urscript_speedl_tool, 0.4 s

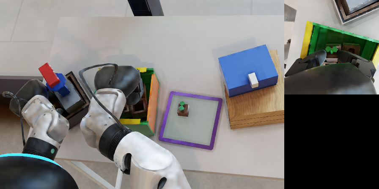R -239 794 368, -19 97 -12, -15 9 98, 21, tips -20 75 128, -21 101 123, -51 43 53. L -395 823 384, 23 96 12, -52 2 85, 21, tips 19 68 125, 15 91 124, 47 33 51. Camera 854, -20 88 42, 97 23 0

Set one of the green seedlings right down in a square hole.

speedl(in_tool([-0.017, -0.043, -0.111, 0.12, 0.09, -0.25]), a=5) # right
rq_move(212) # right
set_thumb([0.000, 0.000, 0.000]) # right
set_index([0.000, 0.000, 0.000]) # right
set_middle([0.000, 0.000, 0.000]) # right
speedl(in_tool([0.000, 0.000, 0.000, 0.00, 0.00, 0.00]), a=5) # left
rq_move(212) # left
set_thumb([0.000, 0.000, 0.000]) # left
set_index([0.000, 0.000, 0.000]) # left
set_middle([0.000, 0.000, 0.000]) # left
